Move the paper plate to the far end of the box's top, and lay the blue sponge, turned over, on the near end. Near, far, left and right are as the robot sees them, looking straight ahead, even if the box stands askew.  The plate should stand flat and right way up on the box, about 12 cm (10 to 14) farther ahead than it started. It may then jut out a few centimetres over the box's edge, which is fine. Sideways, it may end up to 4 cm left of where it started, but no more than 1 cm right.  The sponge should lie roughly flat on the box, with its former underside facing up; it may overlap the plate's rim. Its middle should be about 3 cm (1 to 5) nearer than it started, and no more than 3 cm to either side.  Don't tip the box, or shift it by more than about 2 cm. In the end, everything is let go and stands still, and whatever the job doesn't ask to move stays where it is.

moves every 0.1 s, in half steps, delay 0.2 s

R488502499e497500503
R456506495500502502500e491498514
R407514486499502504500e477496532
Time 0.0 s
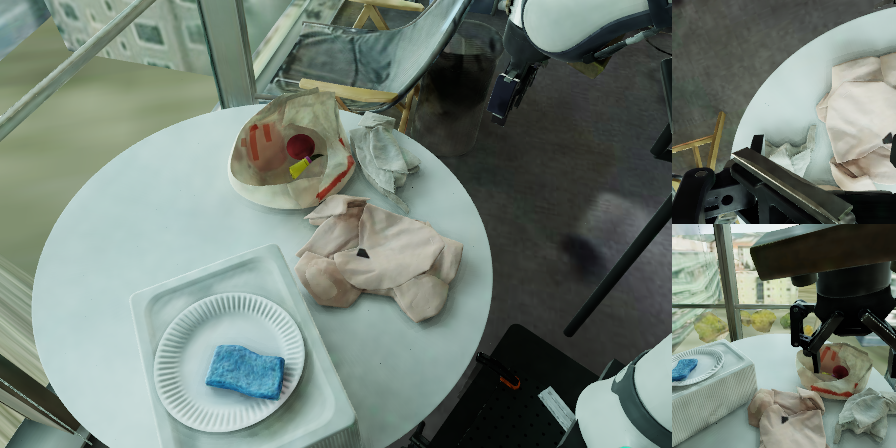C551 R570618406509598517443519420087e615509296

R349524471499506506500e460496551
R293534453498508510500e438496566
R252546425495510511500e414498575
R227560391494510511500e393502577
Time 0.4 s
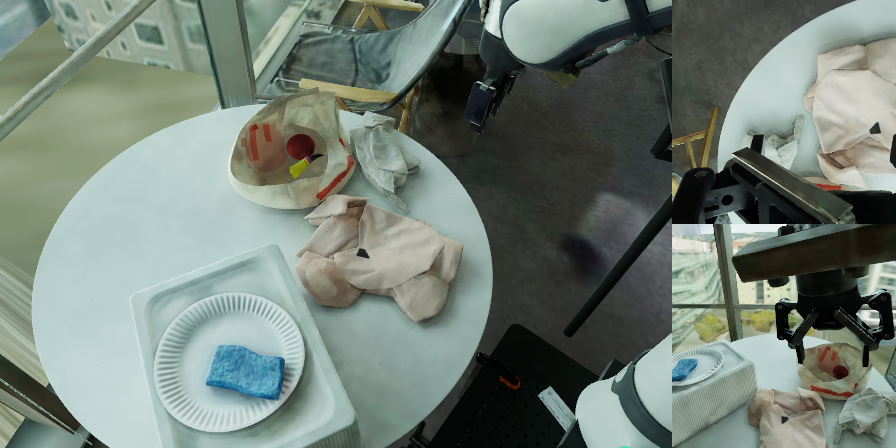C551 R558620402508598516443518420087e612509299

R301548420494508507500e411504558
R298554392492510507500e401510552
R291560358490512508500e391516542
R338544387492512507500e414514528
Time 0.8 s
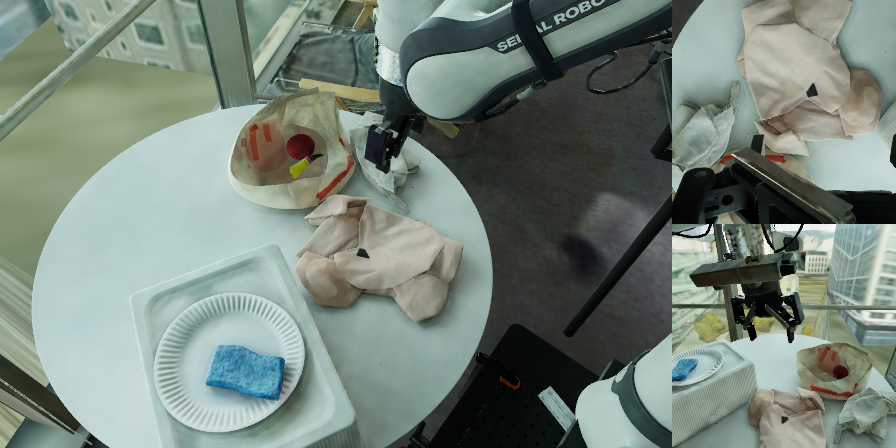C551 R523627386503599514441513421087e601509307

R325556343490512506500e403520522
R328566311487512505500e395526512
R370550353489512506500e418522509
R374556325487510503500e411526497
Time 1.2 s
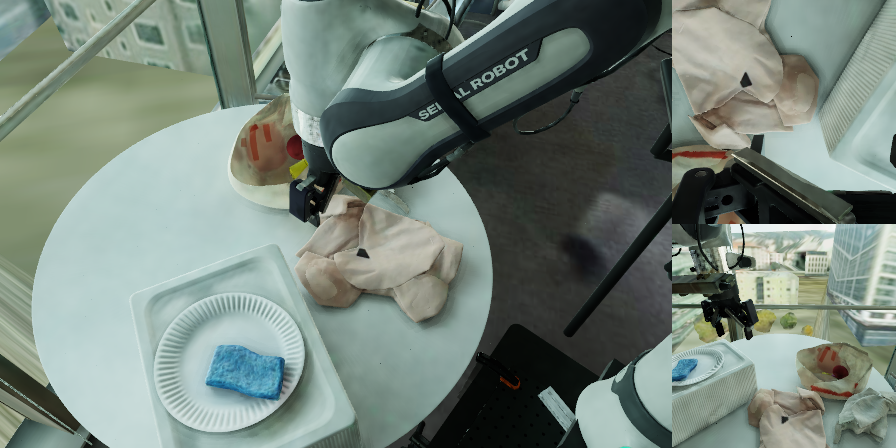C551 R498635364501599510437509423087e589511310

R390558318489512502500e411528487
R400558310487512501500e412530481
R417554326490512500500e423530479
R441540377492510500500e440524485
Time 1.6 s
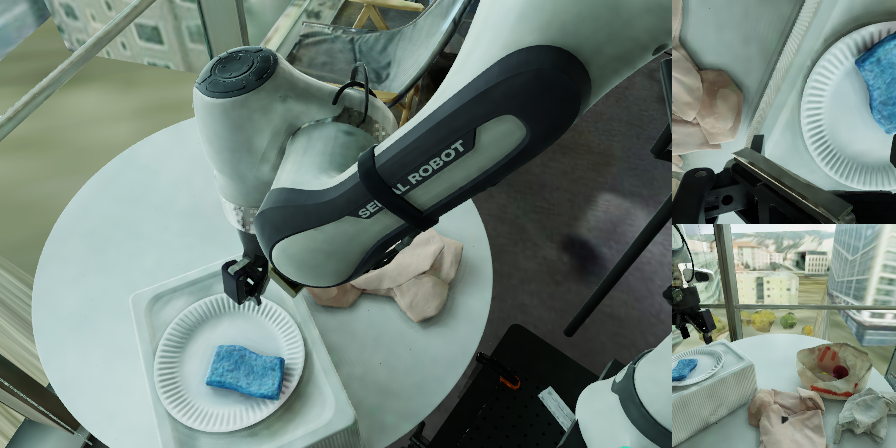C551 R480643335500600504435503424087e578514310

R463522437496510501500e463516492
R476508480496508501500
R484500500498506502500
R487496503498506502500
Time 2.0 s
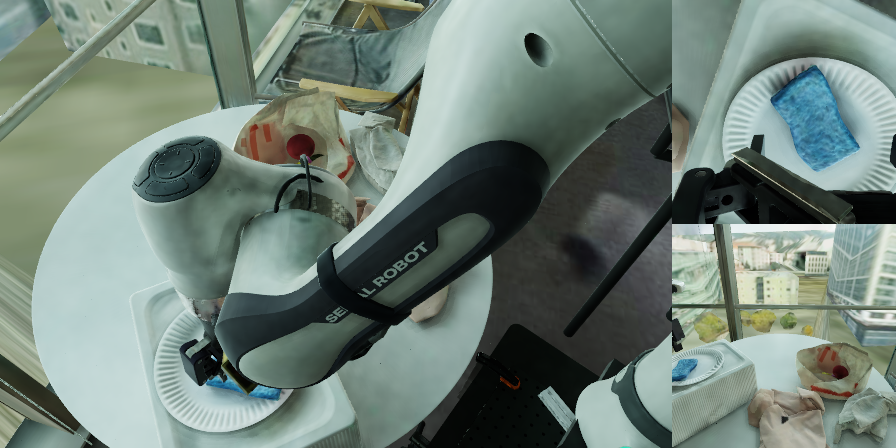C551 R473650316501600501433501426087e570517307

R489496504
R491498502
R493498503
R496500501
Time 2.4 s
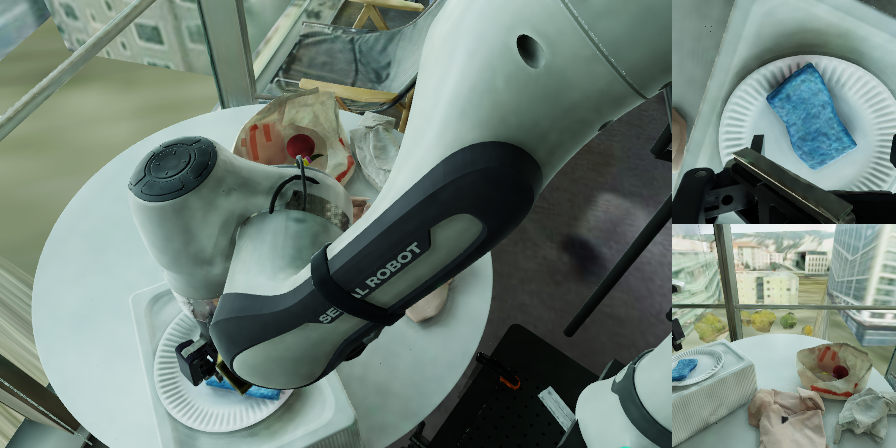C551 R472650316500600501432500426087e569517307

hold
hold
hold
hold
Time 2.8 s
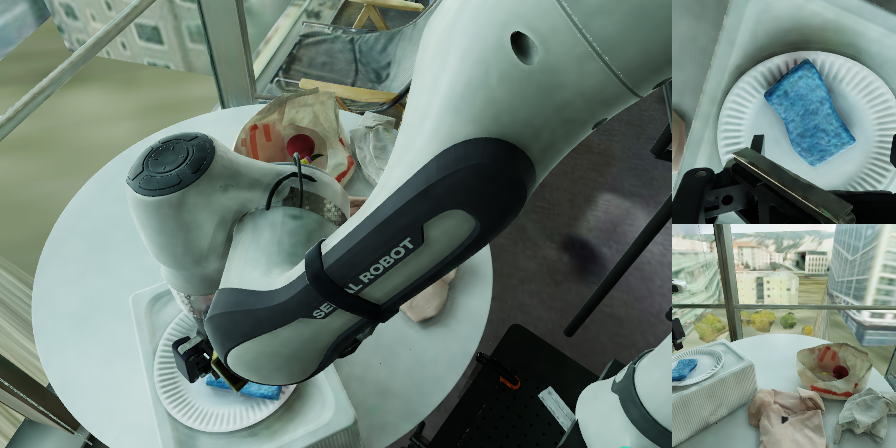C551 R471650316500600500431500428087e568517307

hold
R512520482
R522542464500502500500
R532560448500504500500
R536576438500506500500
R538582437502506500500
R531564452
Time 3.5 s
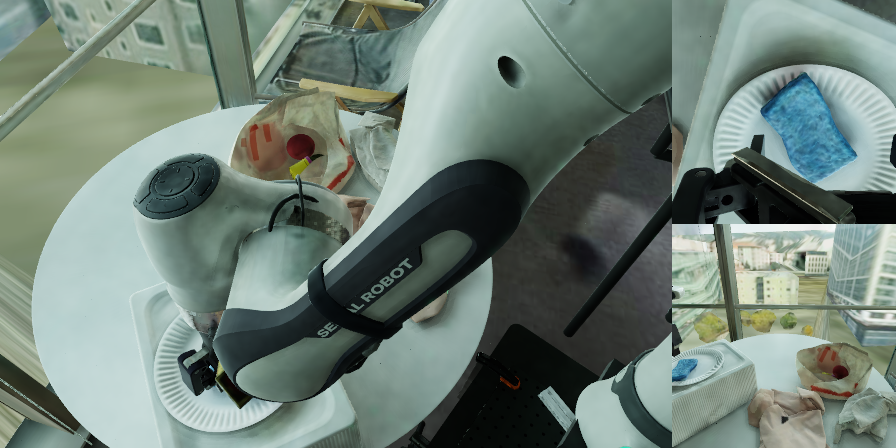C551 R473655312501600499430500429087e566518307

R527562461502504502500
R523558468503504503500
R517546477
R517546479503504503500
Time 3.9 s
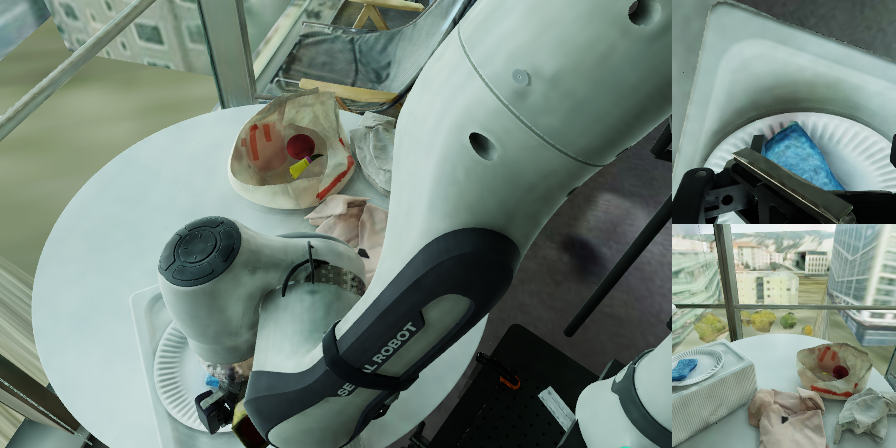C551 R477665305502600499427500432087e562521305

R514542483
R511536488503502503500
R510534492503502503500
R510530494
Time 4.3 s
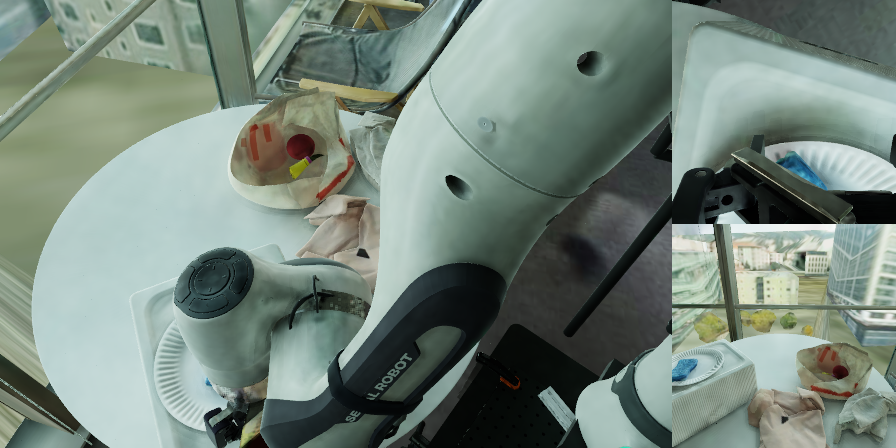C551 R479672302502600498425500434087e558523305

R507526495503502503500
R507522497
R507520497503502503500
R504520499505502503500
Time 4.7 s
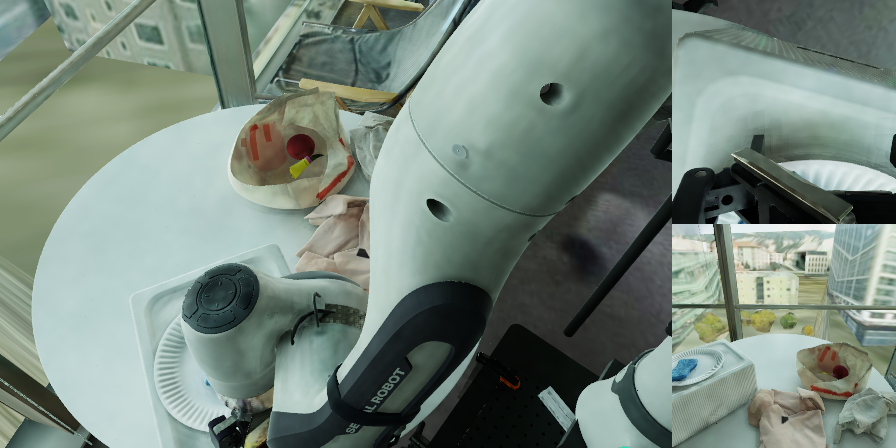C551 R480677301502600498423500436087e556525305

R504520501505502503500
R504516501
R500500500500500500500
hold
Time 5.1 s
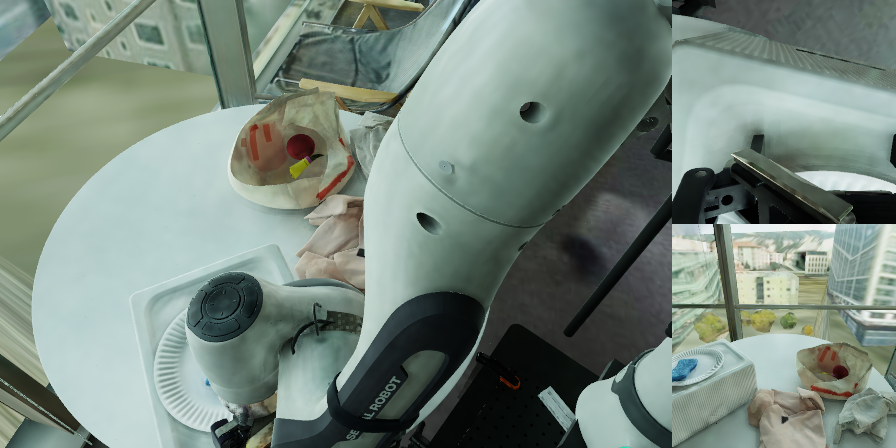C551 R480679300502600498421500438087e554526304

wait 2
R499498506502500500500
R497494512503502503500
R494494519503498503500
R491494523503494503500
R491496525503490503500
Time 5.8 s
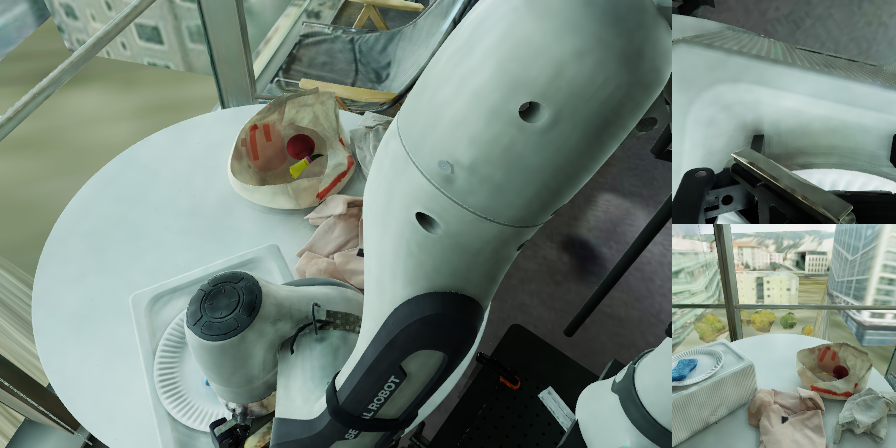C551 R479679301501600498421500439087e554526304

R490496527504486501500
R489498530502482500500
R489500532502480500500
R489500532502480500500
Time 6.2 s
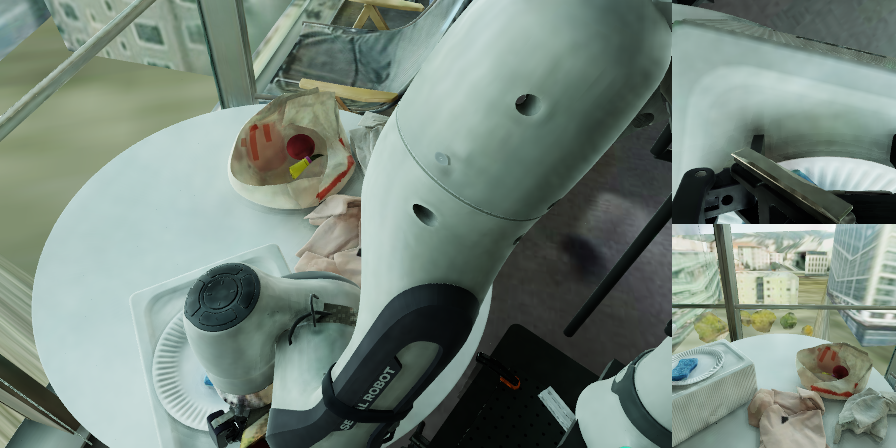C551 R478678303500600499421500438087e554526305

R489502530502480498500
R490500527502480498500
R491500525502480498500
R491500525502480498500
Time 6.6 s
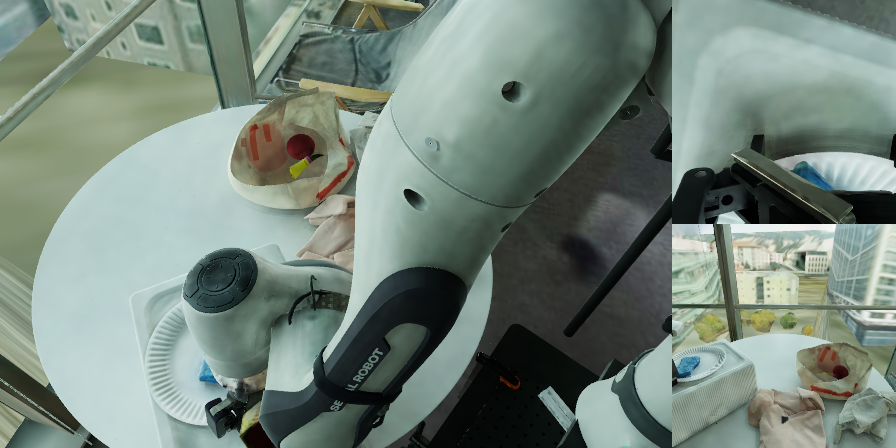C551 R476678307500600499425499434087e553527307

R491500525502480498500
R491500525502480498500
R491500525501480496500
R491500525501480496500
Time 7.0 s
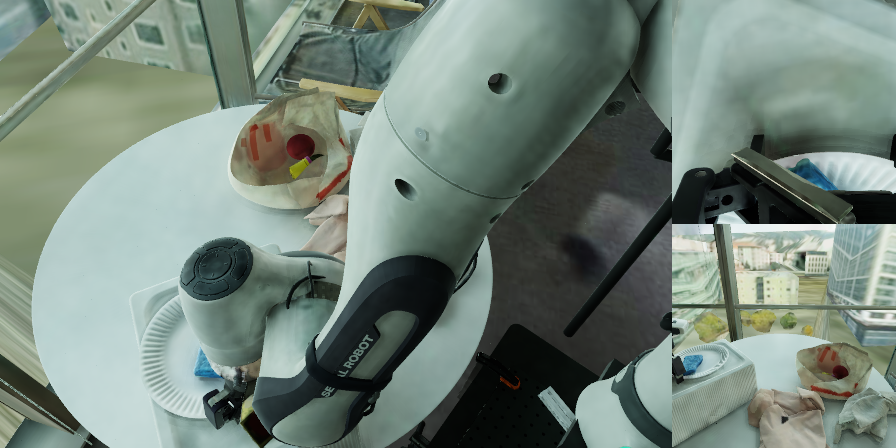C551 R474678311499600499429499429087e553528308

R491500525501480496500
R489500524500480498500
R491500525500480498500
R489500524502480498500
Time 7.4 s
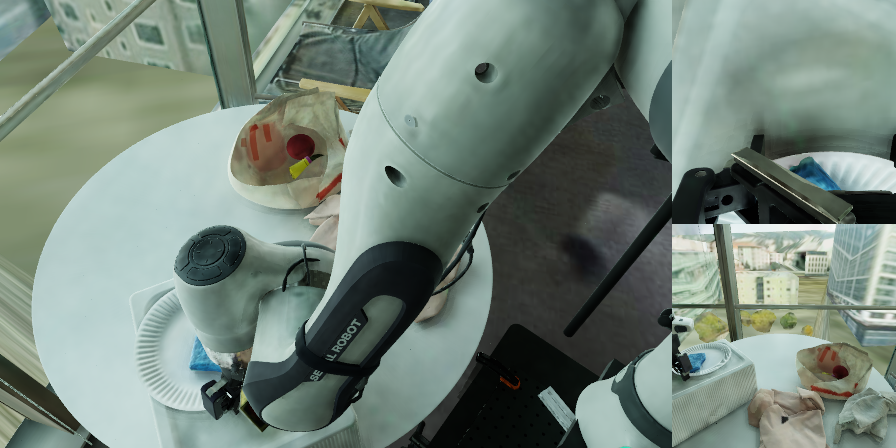C551 R472678315500600499434499425087e552529310

R491500525502480498500
R489500524502480498500
R489500522501480496500
R489500524501480496500
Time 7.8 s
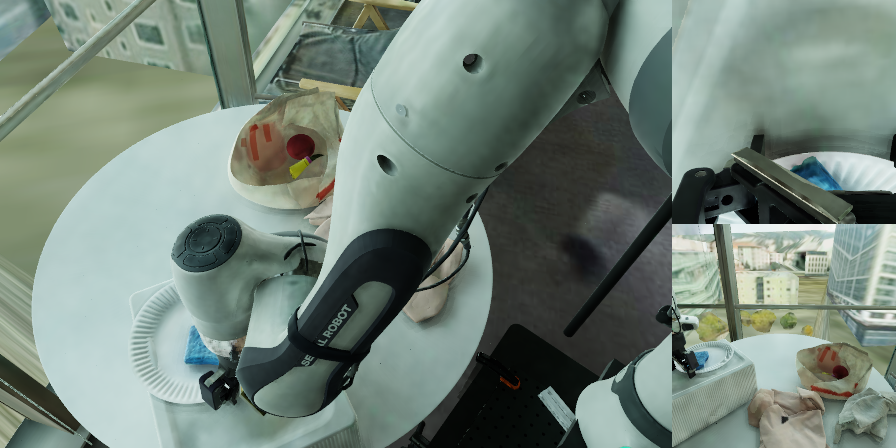C551 R470678318499600499438499421087e551530312

R489500524500480498500
R488500526500480498500
R488500526502480498500
R488500526502480498500
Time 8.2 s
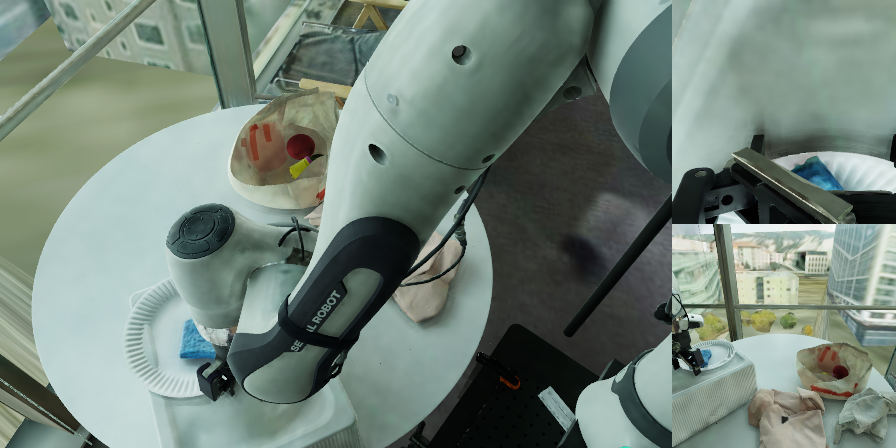C551 R469678322499600499443499418087e550531314

R487500524503480497500
R487500524501480496500
R487500524501480496500
R487500524500480498500
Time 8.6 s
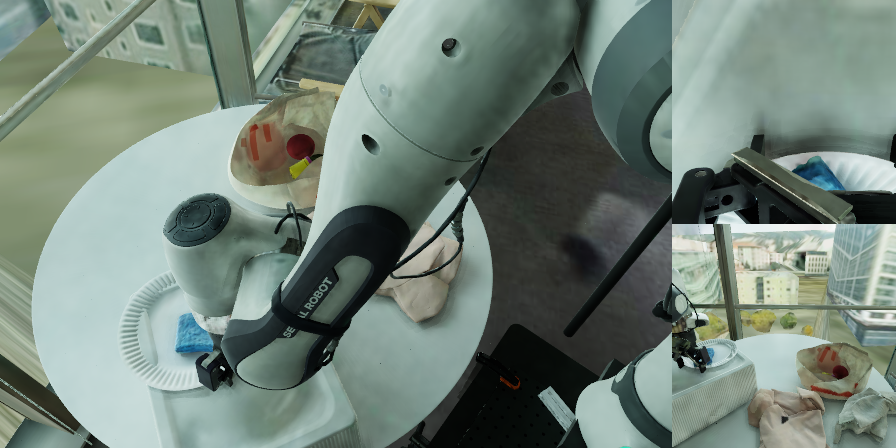C551 R467678326499600500448499414087e550532315

R487500522500482498500
R490500518500482498500
R490500516502484498500
R492500517502484498500
